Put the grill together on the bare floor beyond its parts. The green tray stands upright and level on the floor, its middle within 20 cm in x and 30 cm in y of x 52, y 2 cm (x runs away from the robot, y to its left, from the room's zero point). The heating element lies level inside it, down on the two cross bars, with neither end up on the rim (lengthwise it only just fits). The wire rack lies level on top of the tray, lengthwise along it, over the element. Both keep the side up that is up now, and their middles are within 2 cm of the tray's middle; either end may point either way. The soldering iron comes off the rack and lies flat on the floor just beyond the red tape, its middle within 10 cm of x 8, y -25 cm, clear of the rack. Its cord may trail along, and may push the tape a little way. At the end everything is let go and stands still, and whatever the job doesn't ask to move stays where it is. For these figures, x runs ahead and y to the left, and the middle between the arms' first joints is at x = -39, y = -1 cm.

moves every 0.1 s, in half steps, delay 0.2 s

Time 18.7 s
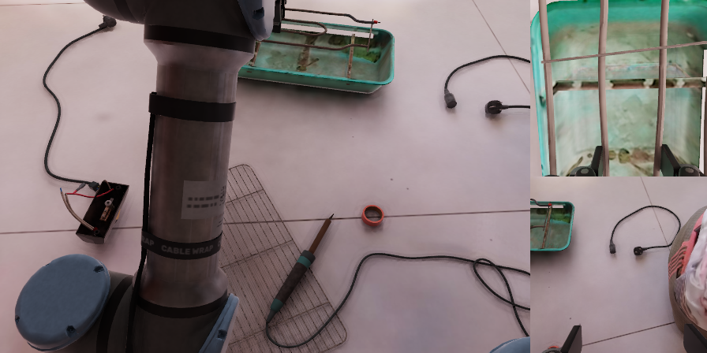C554 R607572357509586550598500482088 L509650470500600500521500598052

L539572493
L521564495
L512556497
L506548499
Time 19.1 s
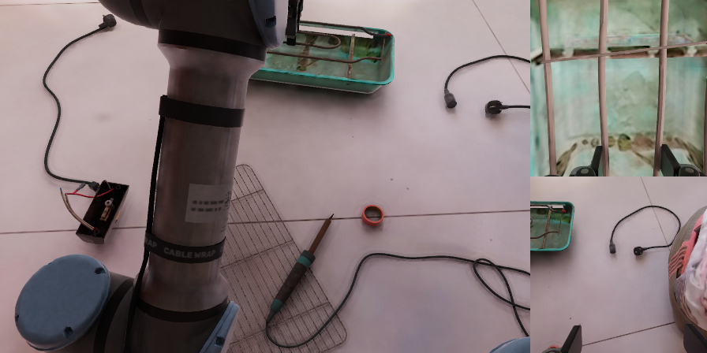C554 R607572357509586550598500482088 L518658468500600500521500598052

L502542500
L502538500
L500528500
L500520500
